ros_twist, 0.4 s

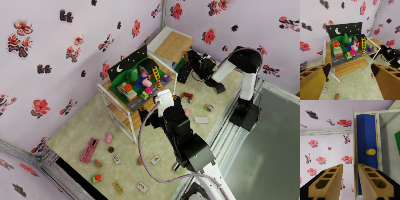R 443 -373 160, 90 -44 4, 5 0 -100, 32. L 308 154 426, 80 -49 -34, -52 -85 1, 93. Camera 119 448 1024, 31 -42 -86, -81 -59 0

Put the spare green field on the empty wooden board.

right_twist: {linear: {x: 0.026, y: -0.019, z: 0.016}, angular: {x: 0.00, y: -0.02, z: -0.02}}
right_gripper: {position: 0.031}
left_twist: {linear: {x: 0.000, y: 0.000, z: 0.000}, angular: {x: 0.00, y: 0.00, z: 0.00}}
left_gripper: {position: 0.093}
